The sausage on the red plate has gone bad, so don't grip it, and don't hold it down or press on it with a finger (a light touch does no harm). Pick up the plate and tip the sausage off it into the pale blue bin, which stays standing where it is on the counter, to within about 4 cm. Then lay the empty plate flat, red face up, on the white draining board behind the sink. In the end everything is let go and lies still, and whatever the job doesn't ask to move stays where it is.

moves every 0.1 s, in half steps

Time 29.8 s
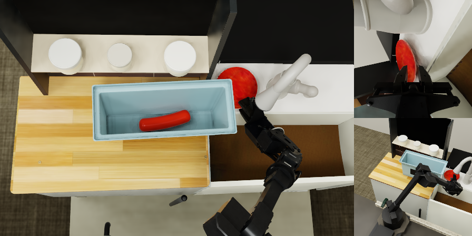C576 R551707309463555575524583450023

R524490447497500501525
R524488452499500502520
R519484462500500500511
R513486469
R510488476
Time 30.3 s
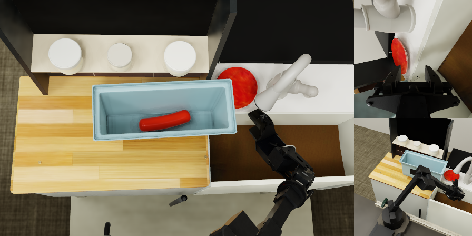C576 R555706300463556574523583449045

R509490478500500500510
R506490479500500500510
R507490477500498500506
R508488479
R508490479
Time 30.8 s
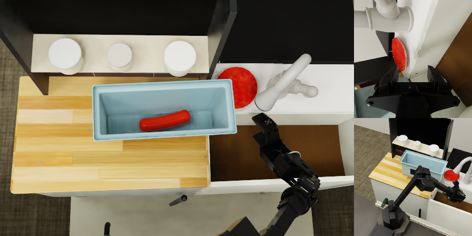C576 R557705297463556574523583449054

R505492485
R501494489
R498496490
R500496491
R500496491
R500496491
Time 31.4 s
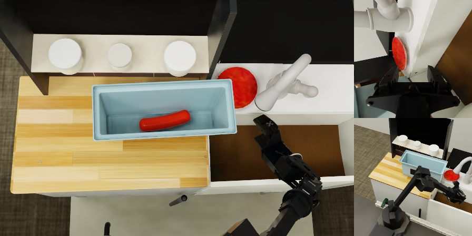C576 R557704296463556574523583449054

R499498493
R500498496
hold
hold
hold
